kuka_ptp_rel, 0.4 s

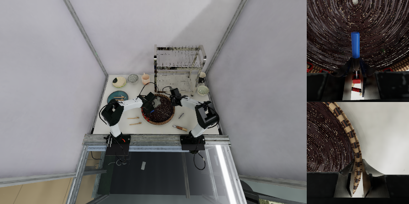R joints 25 94 51 -16 8 10, 326 -174 46, 52 9 -85, 21 -98 3, 14. L joints -45 102 64 -34 6 16, 242 59 44, 14 -29 -95, -88 -48 1, 13. Camera -190 -4 979, 50 2 -87, 1 -100 -2

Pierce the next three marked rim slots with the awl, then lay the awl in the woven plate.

R: GRIP(0.0)
L: PTP_REL {A1 -0.02, A2 0.64, A3 0.72, A4 4.47, A5 1.32, A6 -0.51}
L: GRIP(0.0)
